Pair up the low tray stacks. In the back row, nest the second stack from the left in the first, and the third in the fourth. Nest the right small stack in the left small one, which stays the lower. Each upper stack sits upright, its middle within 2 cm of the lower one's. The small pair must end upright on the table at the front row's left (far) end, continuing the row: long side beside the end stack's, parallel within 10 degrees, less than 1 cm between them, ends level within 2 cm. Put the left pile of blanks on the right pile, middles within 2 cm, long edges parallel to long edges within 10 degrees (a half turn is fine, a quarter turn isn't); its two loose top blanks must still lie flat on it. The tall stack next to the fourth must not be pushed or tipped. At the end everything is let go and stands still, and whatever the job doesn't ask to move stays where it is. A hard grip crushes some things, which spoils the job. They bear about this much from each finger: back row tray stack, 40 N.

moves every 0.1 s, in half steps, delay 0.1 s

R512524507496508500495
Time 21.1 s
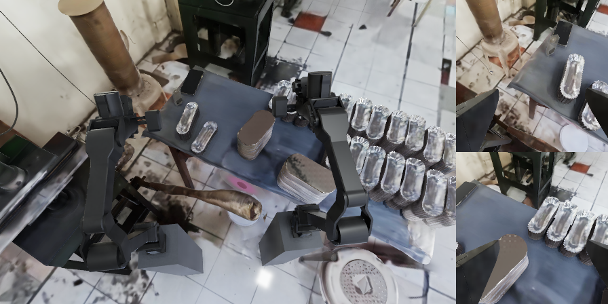C561 R553656385493561579600501509086 L422658372495565576600498509086

R525550518490518502500
R541580527486530502493
R549596533485538504494
R553606534482542505490
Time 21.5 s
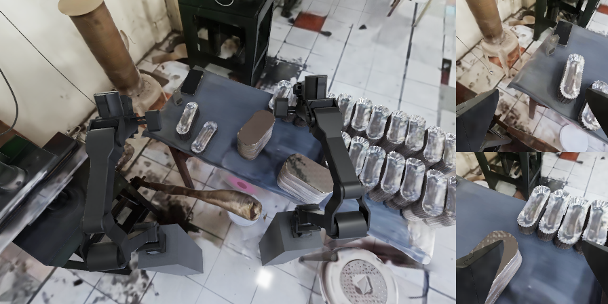C561 R558667389503567575600502495075 L422658372495565576600498509086

R553606534481544505495
R553604534481540503495
R553602532484536502500
R541580525488526501500
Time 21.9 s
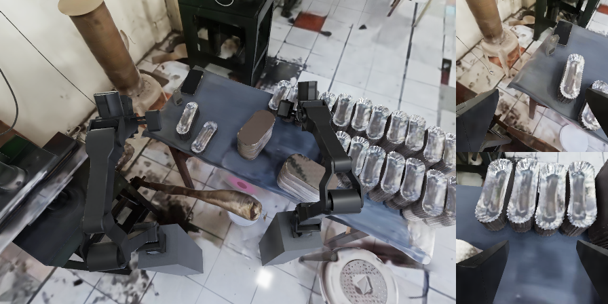C561 R569689395521576562594501466066 L422658372495565576600498509086

R531560518492520503500
R515530511497510503500
R505510502
hold
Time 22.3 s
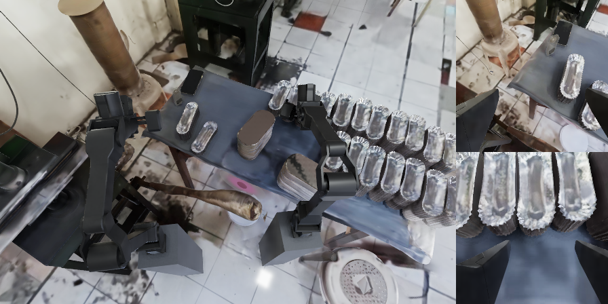C561 R574699398527579555589501455064 L422658372495565576600498509086

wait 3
R499524508
R501552513
R506564520500498500500
R507558525
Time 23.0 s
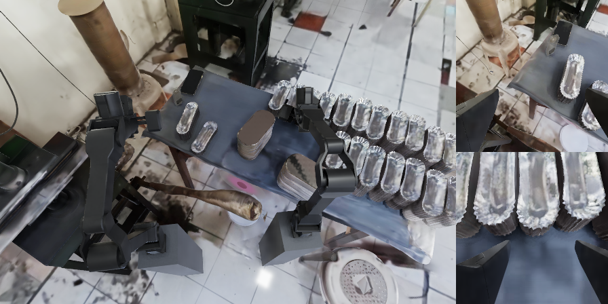C561 R574703399527579555589501455064 L422658372495565576600498509086

R511540529
R513528530
R516510529
R513504525
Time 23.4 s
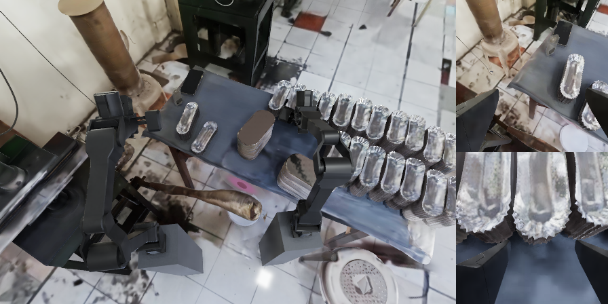C561 R576713405527579555590501456064 L422658372495565576600498509086

R511498525
R511498525
R511498525
R512498523
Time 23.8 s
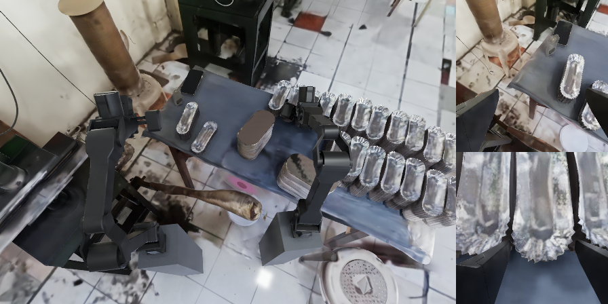C561 R579713410526579556590501456064 L422658372495565576600498509086

R507502514501500498494
R502500505501500498494
R500500500500500500488
R500500500500500500494
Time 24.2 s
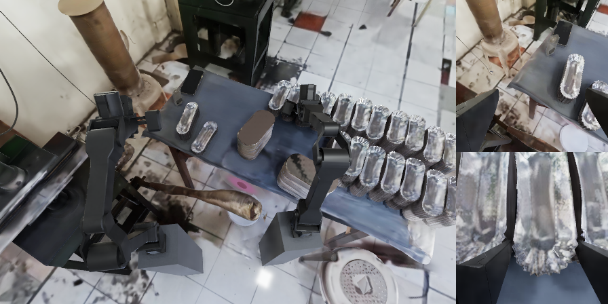C561 R580713412527578556590500456061 L422658372495565576600498509086

R500502500500500500488
R500500500500500500494
R501502498498500499494
R501482498500500500494
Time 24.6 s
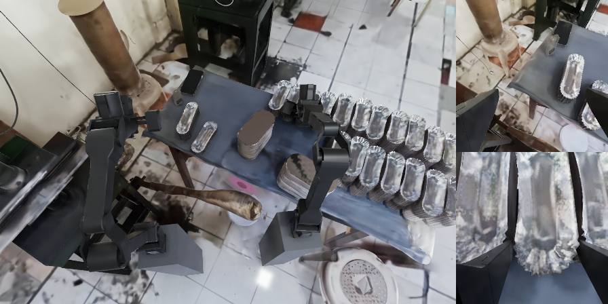C561 R580713412527578556590500456060 L422658372495565576600498509086

R500464500500500500504
R501446498
R500436500
R500428500
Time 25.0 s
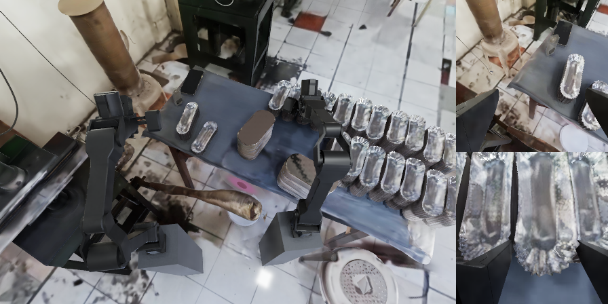C561 R580707412527579555590500456060 L422658372495565576600498509086

R498424499
R498432499
R501446498
R500470500
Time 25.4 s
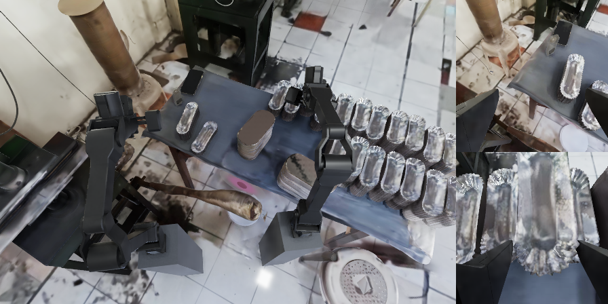C561 R580693412527579555590500456060 L422658372495565576600498509086

R500488500
hold
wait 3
R522496494
R544494489
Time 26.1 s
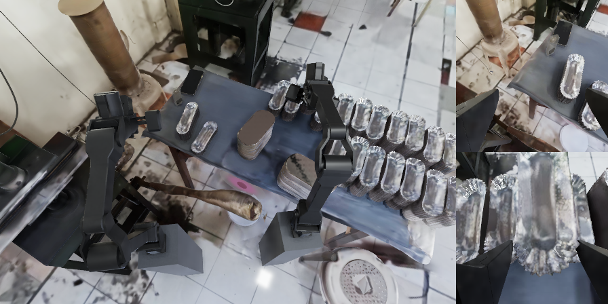C561 R580690412527579556590500456060 L422658372495565576600498509086

R562498484
R563500482
R556508483
R548512486
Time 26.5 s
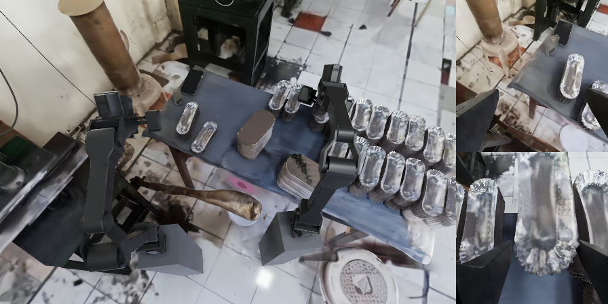C561 R592690409527579556590500456060 L422658372495565576600498509086

R525522493
R507528499
R500526500
R502520501
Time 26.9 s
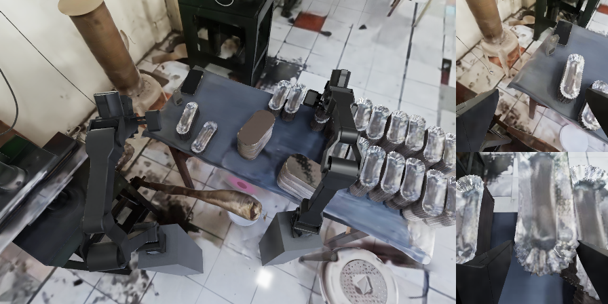C561 R596694407526579556590500457060 L422658372495565576600498509086

R502510501500500500514
R500504500500498500510
R500502500500498500505
hold
